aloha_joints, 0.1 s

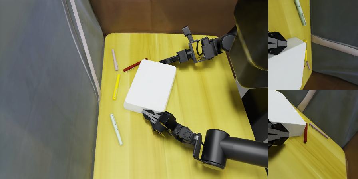R joints 49 -18 17 -110 -58 -24 -3, 228 -217 30, 91 3 -41, -29 -66 -69, 0. L joints 24 20 -19 -102 17 -1 -19, 326 59 35, 70 -65 -29, -59 -76 27, 0. Camera 384 476 854, -1 -55 -84, -100 3 0
[0.421, 0.349, -0.332, -1.774, 0.305, -0.009, -0.324, 0.00, 0.857, -0.317, 0.298, -1.924, -1.013, -0.426, -0.053, 0.00]

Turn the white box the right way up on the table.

[0.422, 0.355, -0.349, -1.779, 0.307, -0.009, -0.321, 0.00, 0.853, -0.315, 0.309, -1.927, -1.004, -0.420, -0.059, 0.00]
